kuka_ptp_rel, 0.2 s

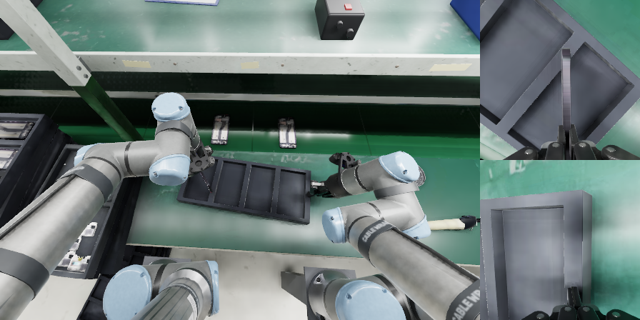R joints -76 -83 -151 -27 113 22, 316 -221 51, 5 42 -90, -11 -90 -43, 0. L joints -83 -79 -132 -59 91 153, 371 183 122, 0 2 -100, -56 83 1, 7. Camera 80 -2 762, 45 6 -89, 6 -100 -3

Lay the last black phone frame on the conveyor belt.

L: PTP_REL {A1 -0.87, A2 -0.97, A3 0.65, A4 0.55, A5 -0.02, A6 -20.16}
L: GRIP(0.2)
